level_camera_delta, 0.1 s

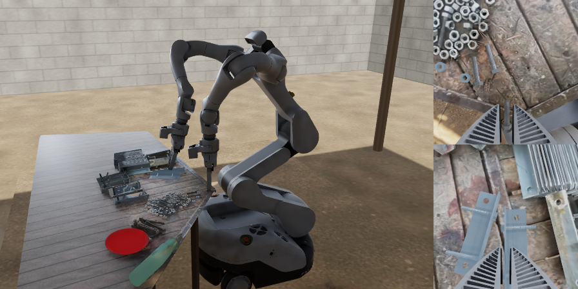R -239 820 1907, -25 97 -6, -25 -1 97, 12. L -35 831 1694, 0 100 -1, -1 1 100, 18. Base. Camera 854, 0 34 94, 100 0 0

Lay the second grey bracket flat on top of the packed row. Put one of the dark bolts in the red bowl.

R499502501500500500499 L500502500 B500500500
